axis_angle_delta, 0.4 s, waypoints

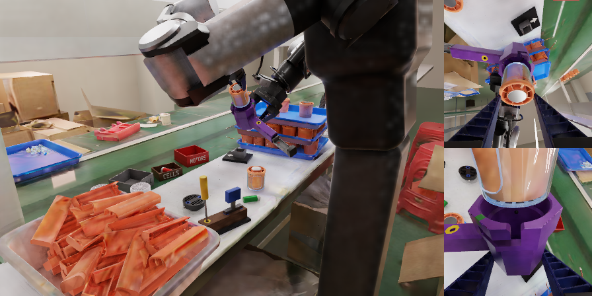R 349 -107 172, 42 60 -68, 91 -32 28, 68. L 341 -21 299, 3 -69 -72, 97 -15 19, 54. Camera -192 761 439, 57 -75 -34, -80 -60 -1

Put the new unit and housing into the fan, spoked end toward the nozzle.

right position: 0.0 0.0 0.0; rotation: -0.65 -0.68 0.34 0.1; gripper: 2.6
left position: 0.2 -1.3 -2.2; rotation: -0.05 0.96 0.28 0.4; gripper: 1.3
